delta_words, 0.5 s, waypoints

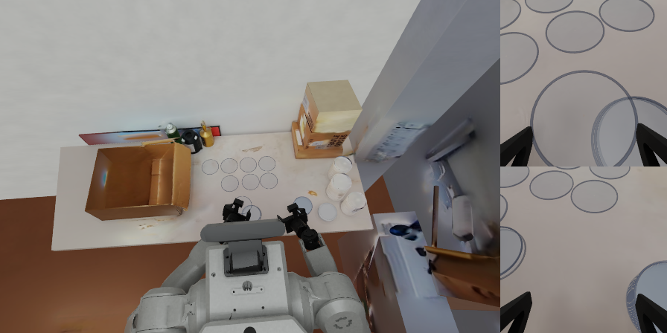R 165 1222 381, -34 60 72, 91 3 40, 89. L -59 1256 417, 29 61 74, 93 2 -38, 86. Camera 1302, -1 89 46, 100 1 0

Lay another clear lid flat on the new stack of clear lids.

R near 1 tipaway 0 open 1 L right 49 down 18 near 41 cw 10 close 3
